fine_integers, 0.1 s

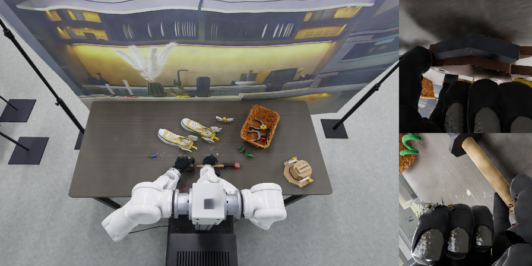R 316 -58 15, -2 -19 -98, -100 3 1, 11, tips 12 -146 198, 10 -158 188, 2 -128 109, 15 -127 98, 24 -125 89. L 312 62 27, -3 -75 -67, 100 2 -7, 25, tips -13 143 190, -6 170 186, -18 123 105, -6 123 92, 0 126 80. Camera -151 42 1347, 47 -2 -88, 0 -100 2
31629,-5849,1520,20803,-21520,1868,1105,1223,-14555,19779,1039,-15811,18810,231,-12847,10944,1515,-12699,9780,2437,-12512,8946,31206,6203,2703,16946,17851,-8338,2516,-1322,14251,19037,-637,17016,18603,-1812,12267,10484,-599,12283,9247,-22,12589,8015

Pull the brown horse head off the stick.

31639,-5842,1539,20797,-21531,1876,0,1149,-14636,19757,1028,-15834,18826,229,-12847,10943,1513,-12700,9778,2430,-12515,8937,31258,6698,2795,16933,17839,-8305,0,-1327,14249,19038,-649,17038,18615,-1812,12267,10484,-605,12285,9239,-29,12594,8007
